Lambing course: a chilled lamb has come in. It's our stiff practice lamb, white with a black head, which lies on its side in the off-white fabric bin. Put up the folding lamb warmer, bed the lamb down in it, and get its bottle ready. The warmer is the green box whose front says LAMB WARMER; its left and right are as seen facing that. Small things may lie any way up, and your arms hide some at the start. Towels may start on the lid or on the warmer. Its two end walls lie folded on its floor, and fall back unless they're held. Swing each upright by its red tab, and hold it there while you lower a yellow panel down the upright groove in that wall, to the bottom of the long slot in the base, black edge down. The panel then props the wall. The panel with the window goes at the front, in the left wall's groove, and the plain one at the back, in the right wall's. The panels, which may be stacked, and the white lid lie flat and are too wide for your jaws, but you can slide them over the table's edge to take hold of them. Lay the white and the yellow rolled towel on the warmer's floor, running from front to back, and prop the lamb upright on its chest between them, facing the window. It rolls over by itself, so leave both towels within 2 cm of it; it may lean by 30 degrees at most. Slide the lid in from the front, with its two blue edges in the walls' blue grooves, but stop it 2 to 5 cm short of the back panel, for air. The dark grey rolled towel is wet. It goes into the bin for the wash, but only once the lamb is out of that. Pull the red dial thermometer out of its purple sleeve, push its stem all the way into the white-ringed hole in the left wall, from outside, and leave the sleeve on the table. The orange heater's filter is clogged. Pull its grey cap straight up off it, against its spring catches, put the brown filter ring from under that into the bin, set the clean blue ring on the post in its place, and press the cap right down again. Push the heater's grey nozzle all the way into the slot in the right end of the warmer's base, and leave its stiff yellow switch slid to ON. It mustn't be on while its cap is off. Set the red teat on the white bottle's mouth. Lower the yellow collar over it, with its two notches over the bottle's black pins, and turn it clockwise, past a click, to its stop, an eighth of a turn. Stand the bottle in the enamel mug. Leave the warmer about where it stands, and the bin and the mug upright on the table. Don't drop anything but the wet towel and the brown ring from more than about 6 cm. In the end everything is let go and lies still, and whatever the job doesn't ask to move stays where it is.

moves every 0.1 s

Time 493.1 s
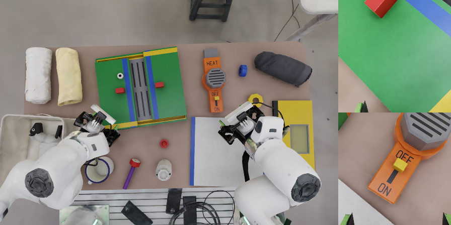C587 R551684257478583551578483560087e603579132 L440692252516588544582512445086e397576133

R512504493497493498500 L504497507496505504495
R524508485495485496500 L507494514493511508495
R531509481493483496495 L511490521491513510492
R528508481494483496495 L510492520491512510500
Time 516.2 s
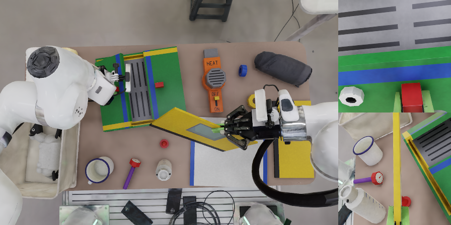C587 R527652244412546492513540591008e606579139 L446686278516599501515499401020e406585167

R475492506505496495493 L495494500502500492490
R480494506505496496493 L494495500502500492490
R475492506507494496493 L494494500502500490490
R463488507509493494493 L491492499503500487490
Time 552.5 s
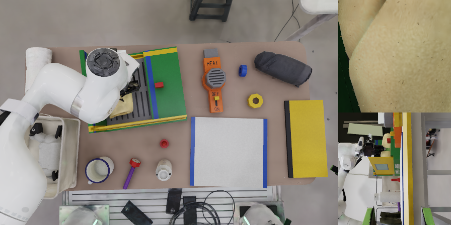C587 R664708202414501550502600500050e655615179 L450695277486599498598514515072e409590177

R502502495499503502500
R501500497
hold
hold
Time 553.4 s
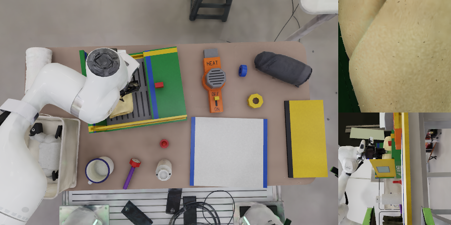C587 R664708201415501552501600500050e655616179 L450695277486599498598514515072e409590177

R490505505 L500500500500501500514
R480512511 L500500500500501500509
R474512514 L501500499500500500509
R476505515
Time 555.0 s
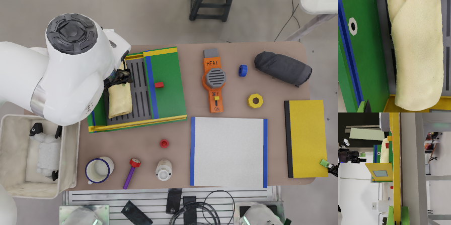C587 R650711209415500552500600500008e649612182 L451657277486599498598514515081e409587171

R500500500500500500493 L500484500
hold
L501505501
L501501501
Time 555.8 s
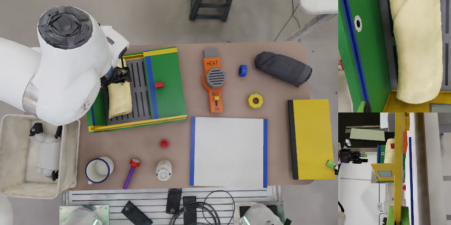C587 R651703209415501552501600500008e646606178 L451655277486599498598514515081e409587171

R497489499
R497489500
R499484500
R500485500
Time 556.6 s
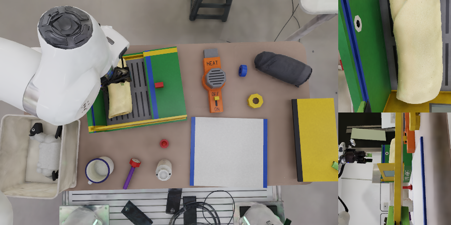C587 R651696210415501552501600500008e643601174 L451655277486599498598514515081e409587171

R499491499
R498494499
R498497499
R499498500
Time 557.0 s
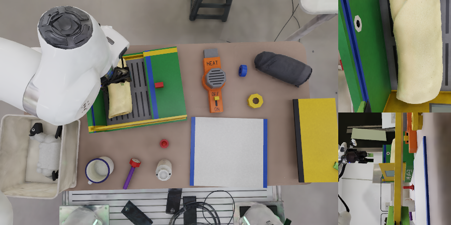C587 R650694209415501552500600500008e642600173 L451655277486599498598514515081e409587171

R499498500
R499498500
R499498500
R499498500
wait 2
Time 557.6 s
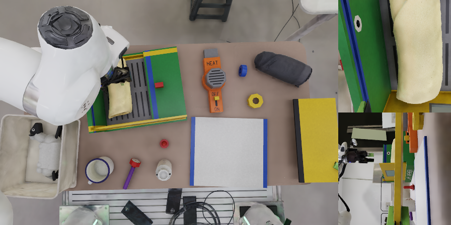C587 R650694209415500552500600500008e641599173 L451655277486599498598514515081e409587171

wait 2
R488492505504496497493 L507494498501506498500
R476485511508492493493 L513488495503512496500
R474485513507492493493 L512487494504511496500
R476488512506493493493 L510488493504511496495
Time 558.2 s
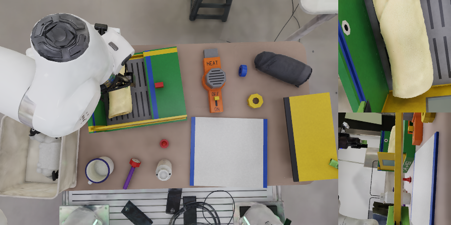C587 R642688213410503544508599510008e635594169 L455650276490599503600510501081e409585166

R476487510508493493493 L512490495503513496495
R476487511508492493493 L511490495503511496500
R475486513507492493493 L510488493503510496500
R476487511508493493493 L512488494504512495500
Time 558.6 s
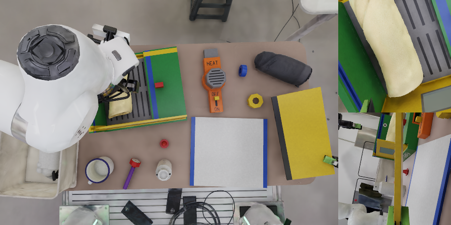C587 R632683218406507534515596523008e628588164 L461645274498600509599504484076e408582162

R477488511507493493493 L511489495503511496500
R476486512507493493493 L511489494503511497495
R476486512508492493493 L512488495504512496495
R477487511508493493493 L512489495504511496500
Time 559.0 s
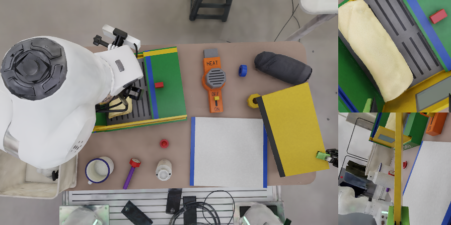C587 R621676222404513524521591537008e622584156 L466640272505599514594500467071e407581157

R477488512508493493493 L510489493503511496500
R476487512508493493493 L512488494503512496500
R477488512507492493493 L511489496503511496500
R477487513507493492493 L511489494503511496494
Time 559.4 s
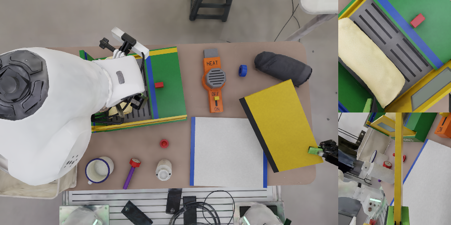C587 R611671227403520515525583549008e617581150 L471635269513598516587497451070e407580153

R477486512508493493493 L513488494504512495494
R477486512507493493493 L511489495504511496500
R476487513507492493493 L510488493503511497500
R478487514509492492493 L513488494503512496500
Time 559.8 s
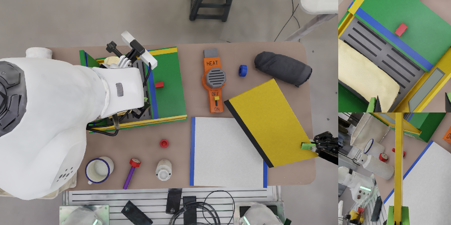C587 R601665231404529506526574562008e613580144 L476630267521596518577495436065e407579150

R478486513508493493493 L512488495503511496500
R477486513507494493493 L511488494503511496495
R477486513508493493493 L513488494504512496495
R478487514508492493493 L512489495503511496500
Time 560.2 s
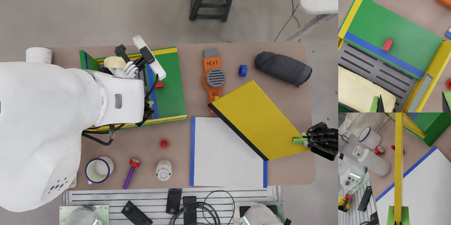C587 R591659236407538499525563573008e611579140 L482625265530594518565494424060e406578148

R477486514508493493493 L511489494503511496500
R478486514508493493493 L512487494503512496500
R477486513507493493493 L511487495503511496500
R476485514507493493493 L512488494503511496495
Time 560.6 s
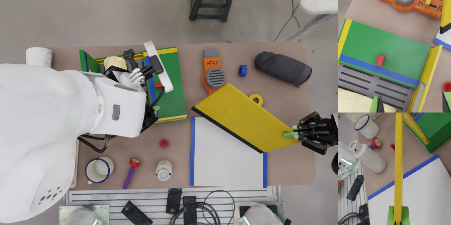C587 R581653241412547494522552582008e609579138 L487620263538591516550495414059e406578147

R478486515509492493493 L512488494503512496495
R478486513508493493493 L511488494503511496500
R477486514507493493493 L511487494503511496500
R477486514508493493493 L512487494503513496500
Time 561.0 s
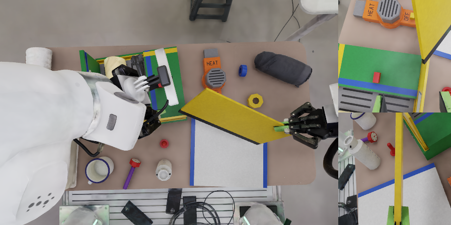C587 R572647245418556490517540590008e607579138 L492615260546588513534496406055e406578147

R478485514508493493493 L512488494503511496500
R477486515508493493493 L512488495503511496494
R477486516509492493493 L513488495503512496494
R477486515507493493493 L512488495502511496500
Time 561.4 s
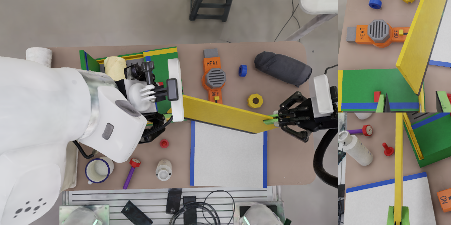C587 R562641250425565488509527596008e606579140 L498609258553584509517499402049e407578149

R476486515507493493493 L505494498501505498500
R478486516509492493493
R477486516508493493493
R475486515507493493493
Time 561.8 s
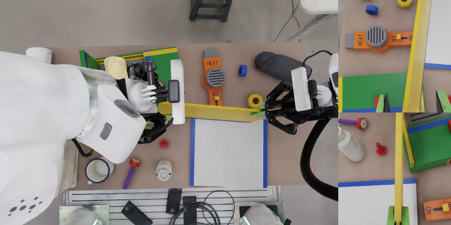C587 R552635255433574488500516599008e603579144 L498608257554584508515500401049e407579149

R478486515508493493493
R478485515508493494493
R487492510504497497493
R492495508503498498493
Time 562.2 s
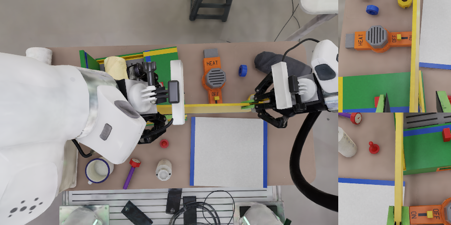C587 R545631259440579490493508599008e601579147 L498608257554584508515500401049e407579149

R491494508504497497493
R486491508504496496493
R489494508503497497493
R493496508502498498493
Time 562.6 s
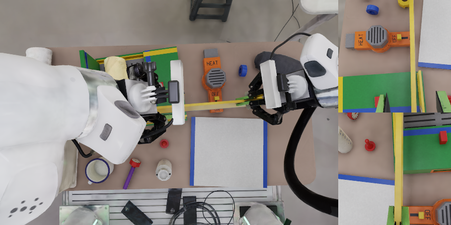C587 R541628261444582491489503599008e600580150 L498608257554584508515500401049e407579149

R494495506502498499493
R493495505502498499493
R493497505502499499493
R493497505503498498493
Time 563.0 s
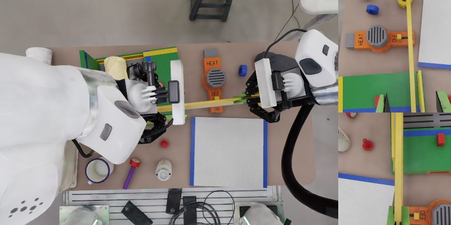C587 R539627262446583491486501599008e600580151 L498608257554584508515500401049e407579149

R494497505
R497498504
R500499503
R499499502
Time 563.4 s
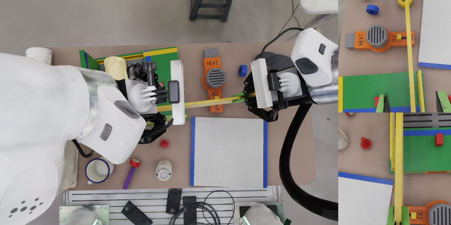C587 R538626263447584492485500599008e599580152 L498608257554584508515500401049e407579149

R499499502
R499499502
R499499502
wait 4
L508510501
L515519502501501500500
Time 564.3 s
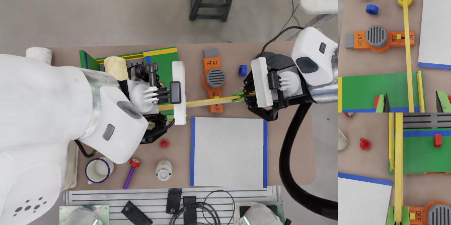C587 R538626263446584492485500599008e599580152 L500611257554584508515500401049e407579149

L520526504
L518522504501502499500
L509512502
L508510501
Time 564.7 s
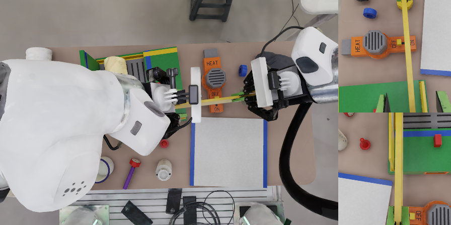C587 R538626263446584492485500599008e599580152 L505619259555583508513501401049e408579152

L508510501
L510512501
L506507502
L503505501
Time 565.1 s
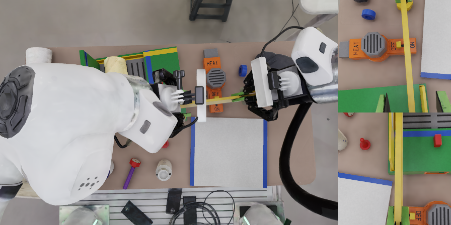C587 R538626263446584492485500599008e599580152 L508622259555583508513501401049e409580153

L504505501
L505507501
L506507501
L505506501
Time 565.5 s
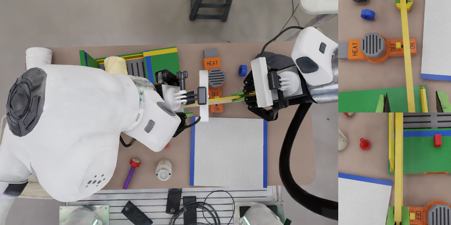C587 R538626263446584492485500599008e599580152 L510625259555583508513501401049e409580153

L505506501
L503504501
L501502501500500500460
L501500500500500500460
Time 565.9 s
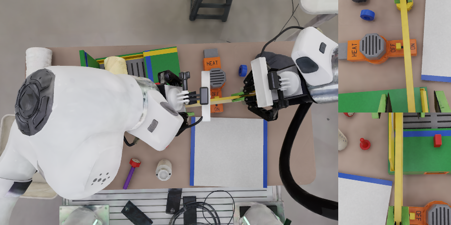C587 R538626263446584492485500599008e599580152 L511626259555583508513501401041e410580154

L501500500500500500460
L501500500500500500464
L500500500500500500473
L500500501500500500483
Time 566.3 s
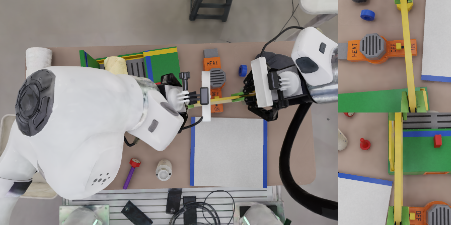C587 R538626263446584492485499599008e599580152 L511626259555583508513501401007e410580154

L500500500499500500492
L500500500499500500492
L500500500500500500492
hold
